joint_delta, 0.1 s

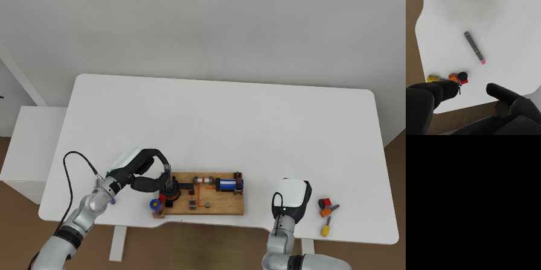R joints -40 -80 89 -51 -26 90 1, 311 -292 171, 30 -40 -87, 95 8 30, 34, tips -11 86 193, -12 138 196, -17 98 120, -37 101 116, -58 103 121. L joints -63 83 -83 -2 -52 -9 -6, 374 73 236, 10 -86 -50, 98 0 20, 15, tips -6 88 195, -5 119 199, 5 92 124, 26 97 121, 46 101 126. Camera -3 -30 1193, 45 0 -89, 0 -100 0

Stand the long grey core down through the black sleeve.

R500500500500500500500506t500501500i500499500 L508475503570476469445485t500500500i500500500
